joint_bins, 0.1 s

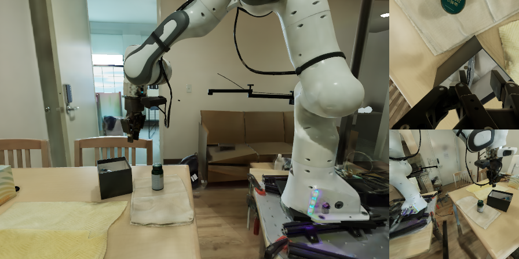R joints -3 19 -10 -114 6 139 -7, 617 -133 226, 10 -2 -99, 13 99 0, 35. Camera 256 616 443, 15 -96 -22, -99 -15 1

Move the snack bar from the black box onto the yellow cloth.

128 134 129 133 129 130 129 105
